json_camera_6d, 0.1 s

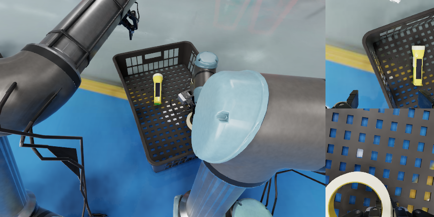R 136 23 916, -4 59 80, -50 -71 50, 16. L -169 -271 777, -4 59 81, 100 2 3, 88. Camera 794, 3 -59 -81
{"right": {"position": [0.136, 0.023, 0.916], "rotation": [-0.865, 0.383, -0.322, -0.500, -0.708, 0.499], "gripper": 0.016}, "left": {"position": [-0.169, -0.271, 0.777], "rotation": [-0.003, -0.806, 0.592, 0.999, 0.021, 0.032], "gripper": 0.088}}

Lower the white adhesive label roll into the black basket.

{"right": {"position": [0.135, 0.035, 0.931], "rotation": [-0.862, 0.388, -0.326, -0.505, -0.705, 0.498], "gripper": 0.000}, "left": {"position": [-0.169, -0.271, 0.777], "rotation": [-0.002, -0.806, 0.592, 0.999, 0.021, 0.032], "gripper": 0.088}}
